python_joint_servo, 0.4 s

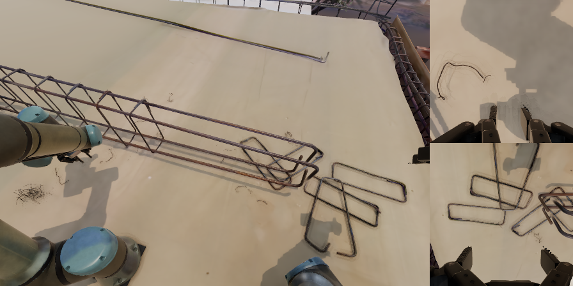R joints 46 -126 108 -94 -70 -41, 378 -405 418, 48 2 -88, -3 100 1, 87. L joints 126 -80 128 -147 -92 -30, 310 724 39, 13 5 -99, -91 41 -9, 33. Camera 1 -1 800, 59 19 -79, 30 -95 0
right.servo_j([0.797, -2.198, 1.894, -1.640, -1.224, -0.720])
right.gripper.move(0.087)
left.servo_j([2.193, -1.395, 2.238, -2.559, -1.611, -0.525])
left.gripper.move(0.033)

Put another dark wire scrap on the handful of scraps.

left.servo_j([2.058, -1.444, 2.401, -2.903, -1.760, -0.423])
left.gripper.move(0.032)
